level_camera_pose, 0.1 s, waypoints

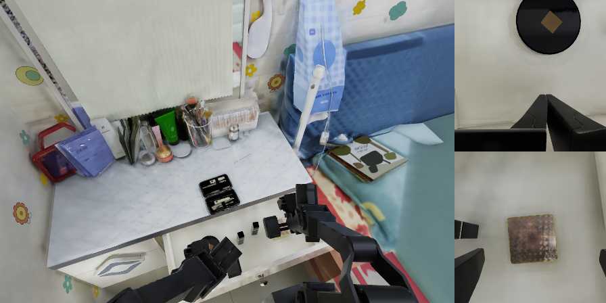R 203 774 307, -9 92 38, 98 0 22, 85. L -54 783 164, -2 95 32, 96 -7 26, 0. Camera 747, 0 79 62, 100 0 0
R551693327491592538598500522085 L486696291498595532596493526000

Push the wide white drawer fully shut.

R553688327496593538599500510086 L487693286496597526597498524000
